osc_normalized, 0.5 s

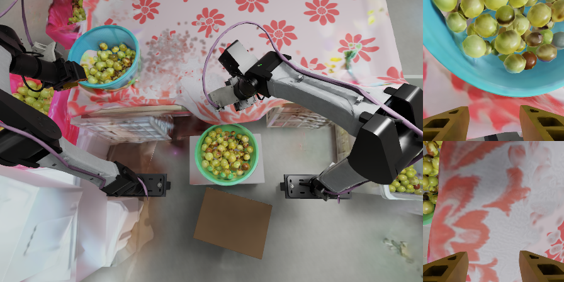R 288 -37 469, 23 21 -95, 88 37 30, 41. L 336 480 513, 26 -20 -94, 28 -92 27, 41. Camera -4 0 1077, 23 6 -97, 1 -100 -6

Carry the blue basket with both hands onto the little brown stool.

[0.203, 0.158, 0.044, -0.107, -0.106, 0.348, 0.12, 0.215, 0.316, -0.066, 0.002, -0.029, 0.067, 0.11]
